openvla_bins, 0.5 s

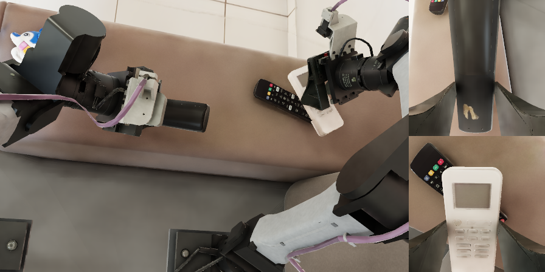R 229 -89 761, -45 -11 89, 84 -38 38, 59. L -86 -44 614, 77 18 61, -20 98 -4, 45. Camera 868, 27 -27 -92

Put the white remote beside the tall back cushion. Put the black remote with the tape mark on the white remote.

177 135 150 115 141 173 50 157 78 124 150 185 123 0
